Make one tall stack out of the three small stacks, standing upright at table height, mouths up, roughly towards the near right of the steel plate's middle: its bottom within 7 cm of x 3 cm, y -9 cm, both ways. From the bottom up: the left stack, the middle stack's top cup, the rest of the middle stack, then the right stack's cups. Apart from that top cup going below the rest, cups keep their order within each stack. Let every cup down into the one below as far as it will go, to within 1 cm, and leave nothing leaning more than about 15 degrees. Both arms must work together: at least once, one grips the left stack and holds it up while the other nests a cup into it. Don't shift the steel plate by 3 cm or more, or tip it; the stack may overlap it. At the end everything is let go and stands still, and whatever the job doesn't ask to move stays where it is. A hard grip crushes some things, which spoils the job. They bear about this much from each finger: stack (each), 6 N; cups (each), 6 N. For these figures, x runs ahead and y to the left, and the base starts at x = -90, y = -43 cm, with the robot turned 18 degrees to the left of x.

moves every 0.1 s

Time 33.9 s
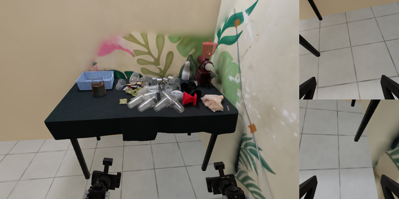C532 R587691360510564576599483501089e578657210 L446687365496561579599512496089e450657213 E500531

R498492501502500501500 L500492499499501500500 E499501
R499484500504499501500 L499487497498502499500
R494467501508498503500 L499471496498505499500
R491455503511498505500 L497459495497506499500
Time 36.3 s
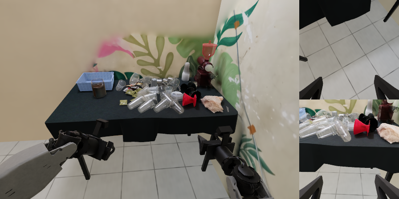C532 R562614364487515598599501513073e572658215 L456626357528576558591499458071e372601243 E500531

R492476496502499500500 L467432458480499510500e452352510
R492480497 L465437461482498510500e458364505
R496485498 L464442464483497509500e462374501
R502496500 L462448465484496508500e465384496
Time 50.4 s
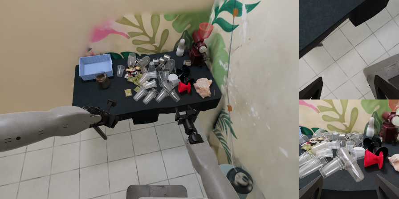C559 R544699359484510598599501516073e565651206 L439701338515594531591499458071e370581264 E500558

B516513494
B517513494
B517513494
B517513495
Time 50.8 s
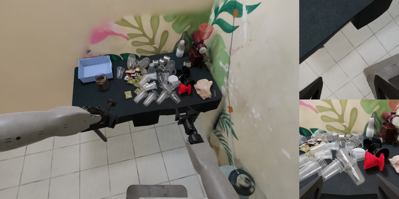C559 R550698358484510598599501516073e570650205 L445700336515594531590499457071e375580262 E500558

B516513495
B516513495
B516512494
B516512494
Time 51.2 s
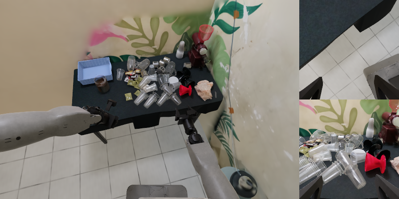C559 R551705359484510598599501516073e573656207 L447706337515594531591499458071e377586263 E500558

B516512494
B516513495
B516513495
B516513495
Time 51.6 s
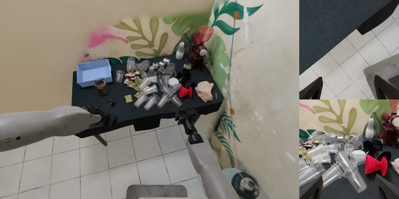C559 R548698354484510598599501516073e569650202 L443700332515594531591499458071e374580258 E500558

B517513494
B517513494
B517513495
B516513495
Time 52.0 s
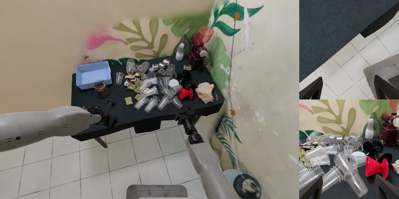C559 R552699360485510598599501515073e571651207 L447701339515594530590499457071e376581266 E500558

B516513495
B516513494
B516513494
B516513494
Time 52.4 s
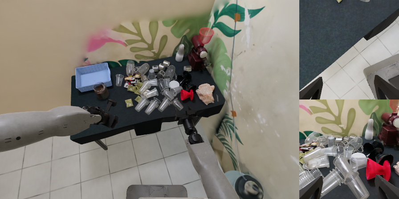C559 R549700358484510598599501516073e570652205 L444702337515594531591499458071e374582262 E500558

B516513495
B516513495
B516513495
B516513494
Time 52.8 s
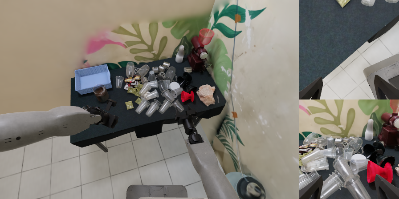C559 R549698354482510598598501518073e572649201 L445700331515594531591499459071e376580255 E500558

B516513494
B517512494
B517512494
B517513495
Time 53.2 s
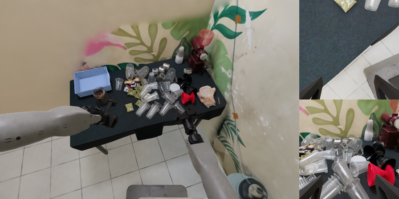C560 R548702356485510598599501515073e567654203 L443704335516594530590499457071e373584262 E500558

B516513495
B516513495
B516513495
B516513494
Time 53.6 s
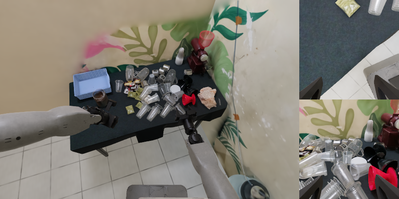C558 R550696360484510598599501516073e571648207 L446698338515594531591499458071e376578264 E500558

B516513494
B516513494
B516513495
B516513495
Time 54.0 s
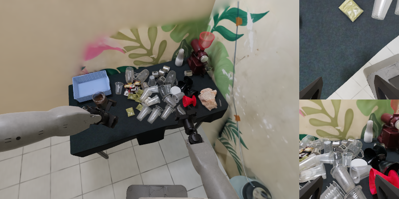C559 R551703354484510598599501516073e572654201 L447704332515594531591499458071e377584258 E500558

B516513495
B516513494
B516513494
B516513494
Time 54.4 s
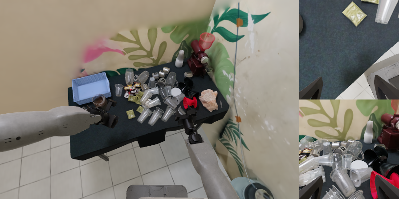C558 R549699363485510598599501515073e568651210 L444701342515594530590499457071e373581269 E500558

B516513495
B516513495
B516513495
B516513495
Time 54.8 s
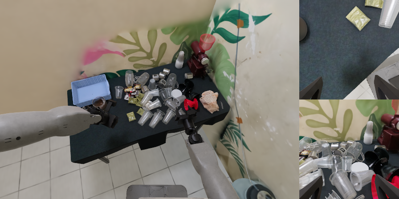C559 R552699357485510598599501515073e571650204 L447700336516594530590499457071e376580263 E500558

B516513494
B516513494
B516513495
B516513495
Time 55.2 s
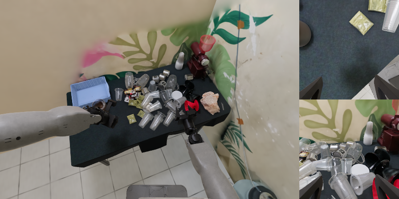C559 R550696362484510598599501516073e570648209 L445698341515594531590499457071e375578267 E500558

B516513495
B516513494
B516513494
B516513494
